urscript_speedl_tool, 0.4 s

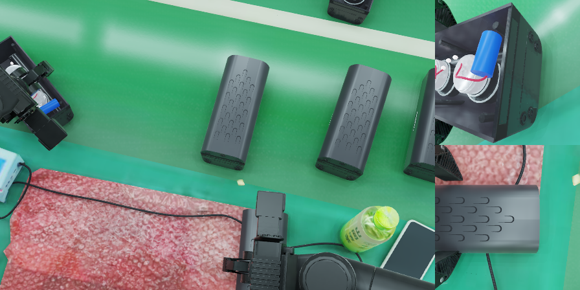R 86 981 92, 1 99 11, 99 0 -11, 92. L -410 953 471, -20 85 48, -75 19 -64, 96. Camera 985, 0 94 33, 100 0 0

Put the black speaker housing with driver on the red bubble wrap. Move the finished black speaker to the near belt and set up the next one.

speedl(in_tool([0.015, 0.003, -0.094, 0.00, 0.00, 0.00]), a=5) # right
rq_move(136) # right
speedl(in_tool([0.002, -0.031, -0.178, 0.03, 0.03, 0.06]), a=5) # left
rq_move(127) # left
